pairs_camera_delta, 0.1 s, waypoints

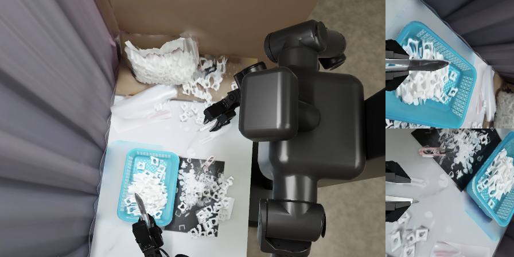R 69 -14 1315, -46 51 72, -58 -79 18, 30. L -172 333 1206, -27 -46 85, 93 -36 10, 19. Camera 1366, 0 -24 -97

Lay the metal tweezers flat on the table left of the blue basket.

R: position x=+51 y=-34 z=+45 rotation rx=+1.7 ry=+5.6 rz=+7.6 grip=-1 | L: position x=-23 y=+67 z=-18 rotation rx=-0.8 ry=-4.7 rz=-22.3 grip=-19
